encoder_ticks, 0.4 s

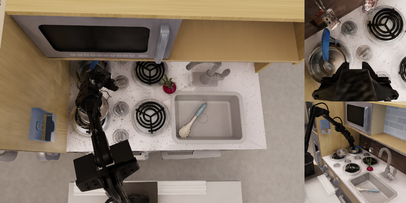R joints 20 26 12 -32 35 75, 391 88 153, 39 -20 -90, -52 -85 -4, 27. Camera 149 2 917, 22 -7 -97, -1 -100 7
2281,2347,2188,1683,2445,2902,27

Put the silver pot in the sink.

2309,2377,2148,1638,2466,2934,29
